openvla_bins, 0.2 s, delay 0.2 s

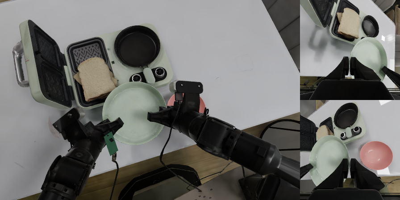R 47 29 604, -36 -19 91, 92 5 38, 4. L -126 69 592, 9 -30 95, 82 -52 -24, 2. Camera 763, 1 -27 -96

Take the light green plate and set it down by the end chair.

128 129 129 128 130 127 0 128 128 128 128 128 128 90
